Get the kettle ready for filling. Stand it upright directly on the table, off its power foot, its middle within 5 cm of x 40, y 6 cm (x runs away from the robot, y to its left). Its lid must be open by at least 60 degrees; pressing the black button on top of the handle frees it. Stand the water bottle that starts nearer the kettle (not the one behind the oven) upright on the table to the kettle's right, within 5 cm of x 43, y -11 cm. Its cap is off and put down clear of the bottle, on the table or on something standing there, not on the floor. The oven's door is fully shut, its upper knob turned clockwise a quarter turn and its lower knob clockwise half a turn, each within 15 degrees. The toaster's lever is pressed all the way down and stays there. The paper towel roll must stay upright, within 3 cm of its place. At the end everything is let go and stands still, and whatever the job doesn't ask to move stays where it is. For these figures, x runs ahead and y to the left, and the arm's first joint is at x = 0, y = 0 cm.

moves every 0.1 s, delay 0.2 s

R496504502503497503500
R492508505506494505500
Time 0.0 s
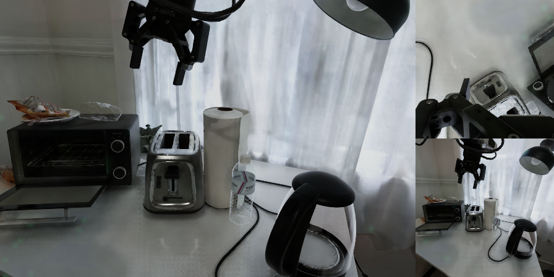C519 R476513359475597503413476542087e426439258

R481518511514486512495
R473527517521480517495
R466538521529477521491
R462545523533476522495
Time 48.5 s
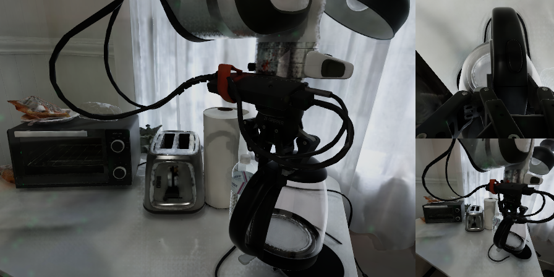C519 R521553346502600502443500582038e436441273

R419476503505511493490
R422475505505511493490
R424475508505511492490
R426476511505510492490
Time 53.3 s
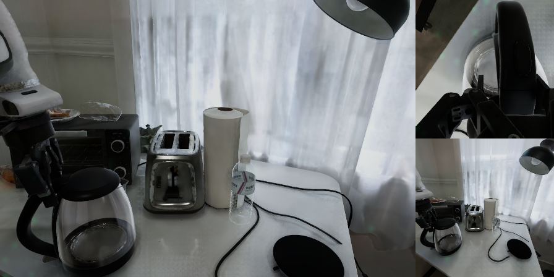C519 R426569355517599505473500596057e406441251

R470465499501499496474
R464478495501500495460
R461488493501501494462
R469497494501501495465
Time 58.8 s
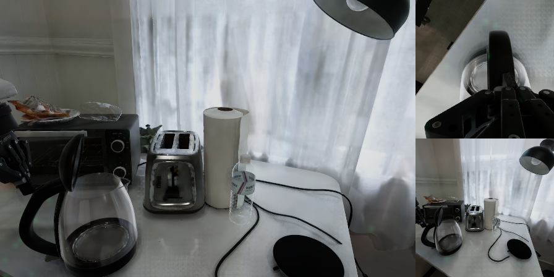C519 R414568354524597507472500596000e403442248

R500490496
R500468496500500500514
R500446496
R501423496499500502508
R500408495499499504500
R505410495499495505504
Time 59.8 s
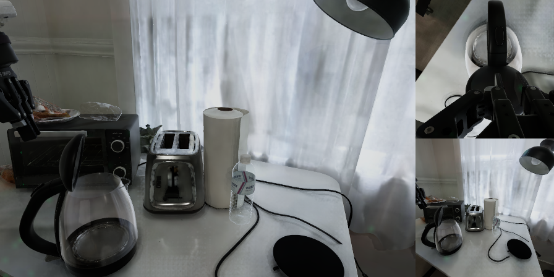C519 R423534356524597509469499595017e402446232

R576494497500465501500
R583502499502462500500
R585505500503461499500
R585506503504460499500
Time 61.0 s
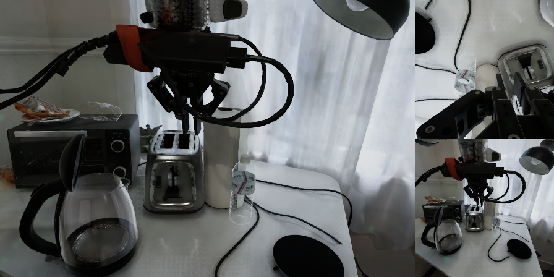C519 R499535356504594534402497520019e428442243

R555529557502478497512
R549534562501481496521
R547537564500483496512
R540534559499485496518
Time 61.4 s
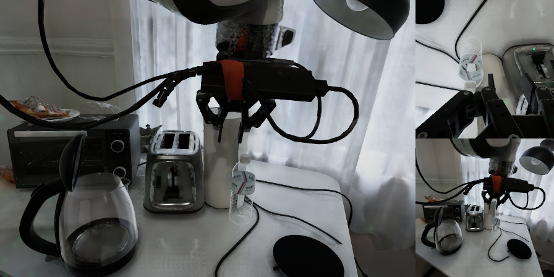C519 R515543367496592538400497498036e436441266

R535530554499486497509
R526520542500489498510
R519510533501491500500
R510500523502494501500
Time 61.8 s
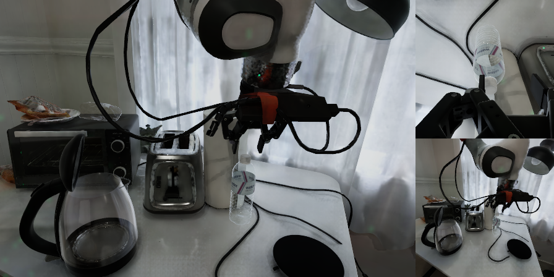C519 R525555380496593535401501487055e437447292

R503492517503495502500
R499488514504496502500
R496487513505496503500
R495488512505496503500
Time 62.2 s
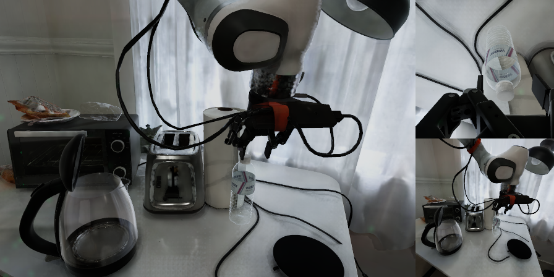C519 R529558383496594533401502484058e439451301

R494489511504497503500
R494490511504497502500
R494490512504497502500
R494490512504497502500
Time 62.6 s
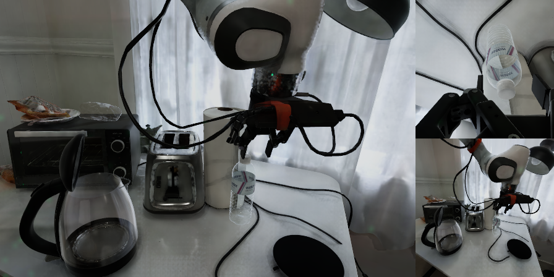C519 R529557383496594534401501484058e439451301

R494490511504497502500
R494490511504497502500
R494490511504497502500
R494490511504497502500
R494490511504497502500
R495491510503497502500
R497493506502498502500
R498496503
R499498501
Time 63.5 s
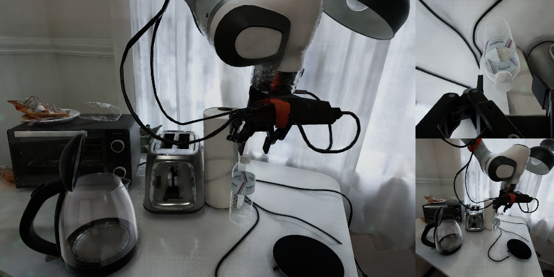C519 R528555386494593536402500482058e439451301

hold
hold
R499502504
R499505508
R499514516
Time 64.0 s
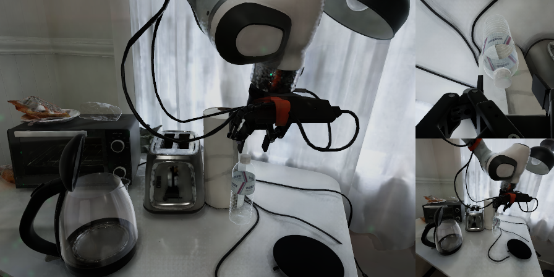C519 R527555386493593536402500482058e439451301

R499522523
R500528521500500499494
R503530518499500498494
R506524511499501498494
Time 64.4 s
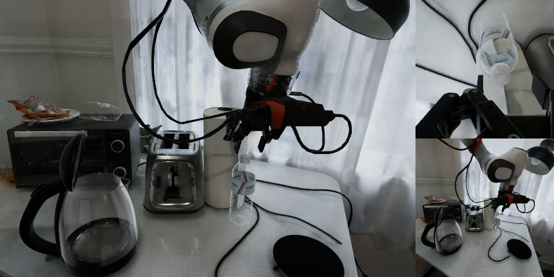C519 R525558391491592537402498481056e440453304

R508517508499501497500
R508509505500501497500
R508503504501501497500
R507501503501501497500
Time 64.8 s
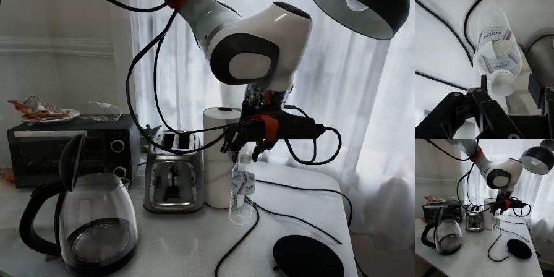C519 R525565393490593536402497481050e441456308

R507500502501501497500
R506501502501501497463
R505501502500501497463
R505502502500501497466
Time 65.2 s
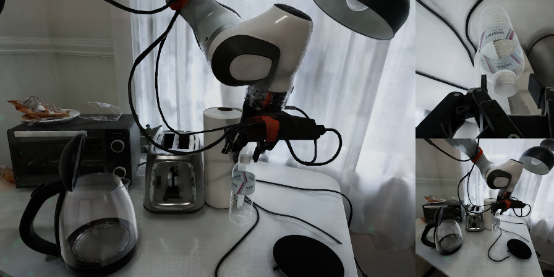C519 R525565394490593537402497480048e441457309

R505502501500501497476
R505502501500501497485
R505502501500501497487
R504502501500501497487
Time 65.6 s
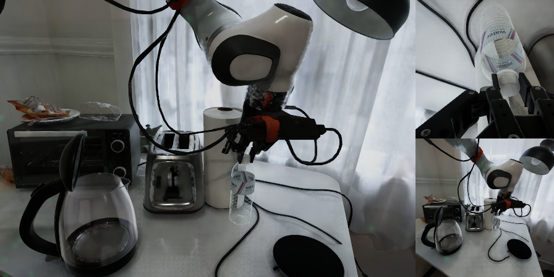C519 R525565394491593537402498480027e441457309

R504502501500501497487
R504502501
R504502500
R504502500
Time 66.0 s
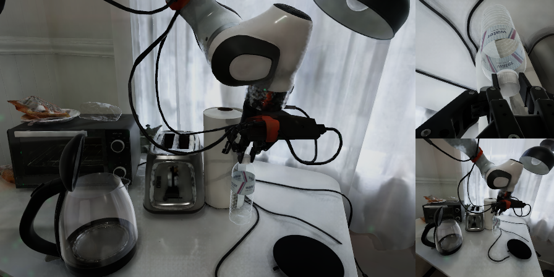C519 R525565394491593537402498481027e441457309

R503502500
R503502500
R503502500
R503502500
R503502500
R503502500
R502502499
R502502498
R502502498
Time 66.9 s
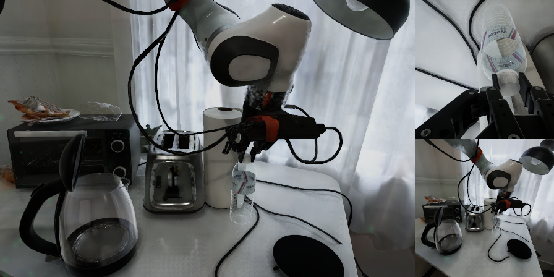C519 R526565395492593537402500481027e441457309

R502502498
R502502498
R502502498
R501502498
R501502498
R501502497
R501502497
R500498496
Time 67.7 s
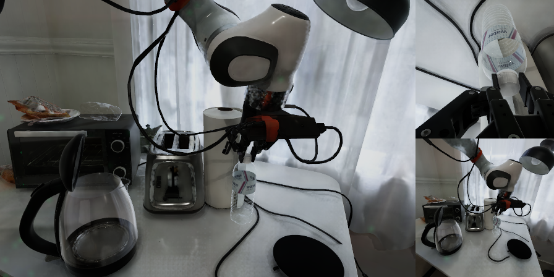C519 R526565395493593537402500481027e441456308

R499493494
R497481488
R494469483
R482462466
R468457453
R452459447503508503490
R441464444504514504490
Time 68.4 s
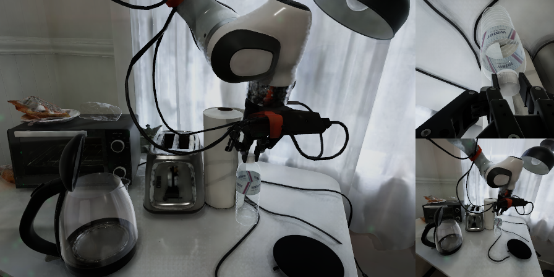C519 R527560386497594534402504482027e439451300

R434473451505523505490
R441480466506519506490
R442485473506523506490
R455487482506519505490
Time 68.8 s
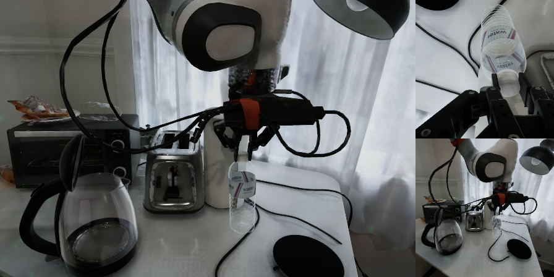C519 R517555374504594533400505500027e436443283

R458488481505524503490
R465488485505520503490
R464488481505525502490
R471487482504521502490
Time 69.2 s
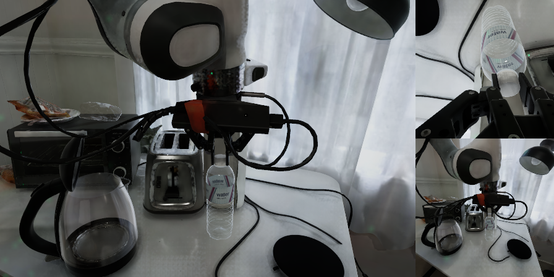C519 R505556369510594533402503521027e434440268

R465488477504528501490
R460489471504535501490
R458491469503533501490
R459494468503529500490e463501458
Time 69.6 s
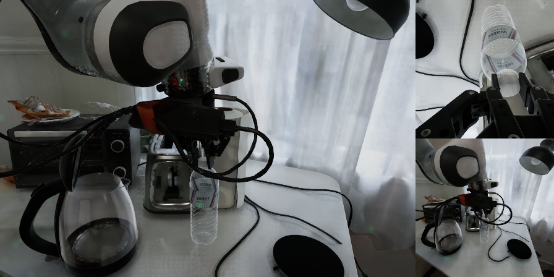C519 R497556365518593531411502545027e430439260

R467497472503520500490
R478500476503512499490
R490502482502506499490
R498504487501504499490
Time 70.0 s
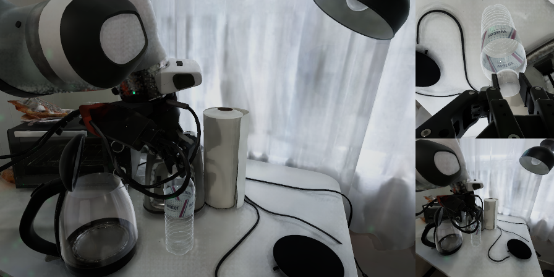C519 R485558359523593528423500563027e424439254

R502503492501503499490
R504502495
R504503497
R504504498
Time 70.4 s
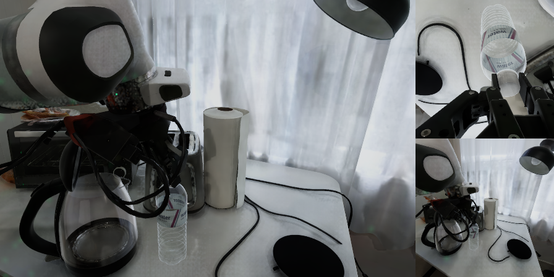C519 R483561357524593528424500565027e423439254

R504504498
R505504498
R505504498
R505504498
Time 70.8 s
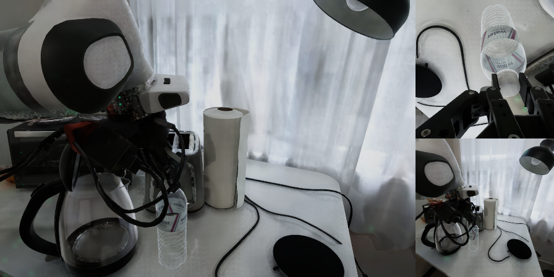C519 R483564356524593528424500565026e423439256

R504502498
R503502497
R503502496
R503502496
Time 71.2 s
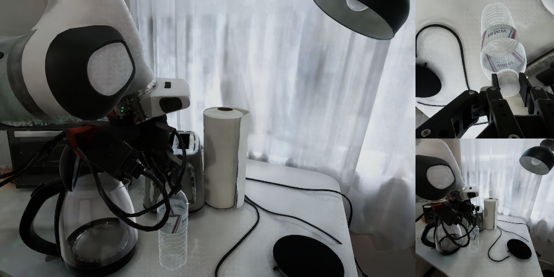C519 R483565357524592529424499565026e424439257

R503502495
R503502495
R502502495
R502502495
R502502495
R502502495
R502502495
R502502496
R502502496
R502502496
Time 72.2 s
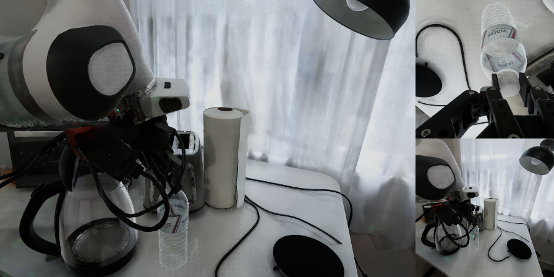C519 R484565357525592529425500566027e424439257

R501502496
R501502496
R501502496
R501502496
R501502496
R501502497
R501502497
R501502497
R500502497
R500502497
R500502497
R500501498499500500527
R500500500499500500528
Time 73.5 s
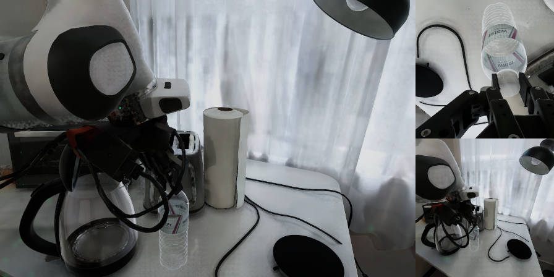C519 R484565357525592529425500566027e424439257

R500500500499500500527
R499499501499500501519
R499499501498501502510
R499498501497503503500
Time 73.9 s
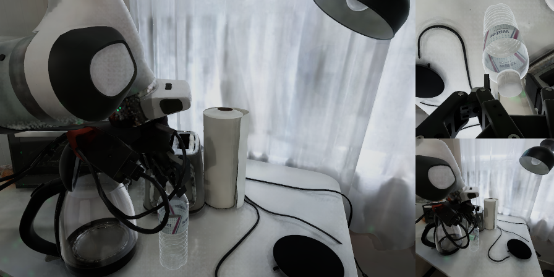C519 R484565356525592529425500566053e424439257

R499498502495507507500
R498496504493511510500
R497495507491513513500
R496496509490514514500
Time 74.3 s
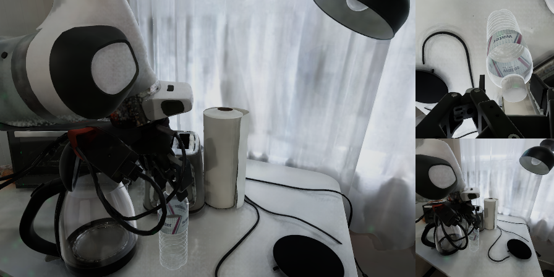C519 R485566354523595523429500570054e424439258

R496497510490515515500
R496499510490516515500
R496499510490515515500
R495499510491513514500
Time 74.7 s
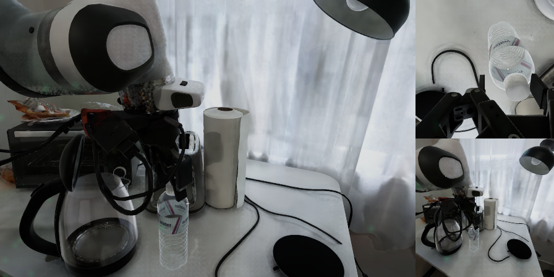C519 R485565353513599510440500580054e426439261

R495499511493510511500
R494499511495508509500
R494499511497505507500
R493498510499503505500
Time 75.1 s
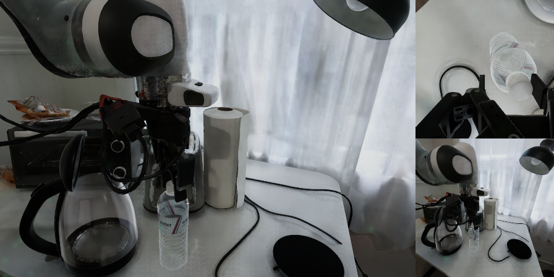C519 R485566353505600501450501587054e428439265

R493497510500501504500
R492496509500501504500
R491495509500501504500
R491495509500501503500
